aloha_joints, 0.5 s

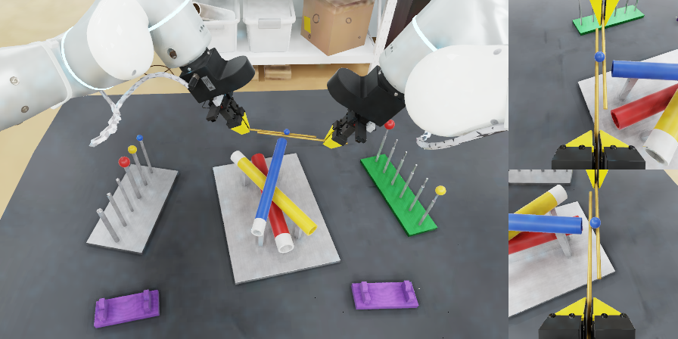R joints 24 -44 -12 101 -15 54 -51, 686 -136 95, 10 48 -87, 98 -21 0, 3. L joints 5 -63 -13 59 31 21 82, 731 41 96, -10 -48 -87, -98 20 0, 4. Camera 183 23 592, 66 -1 -75, -2 -100 -1
[0.079, -1.108, -0.228, 1.032, 0.541, 0.358, 1.426, 0.04, 0.416, -0.770, -0.207, 1.764, -0.270, 0.941, -0.890, 0.04]

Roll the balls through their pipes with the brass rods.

[0.045, -1.104, -0.236, 1.029, 0.534, 0.347, 1.396, 0.00, 0.423, -0.712, -0.203, 1.782, -0.269, 0.900, -0.896, 0.00]
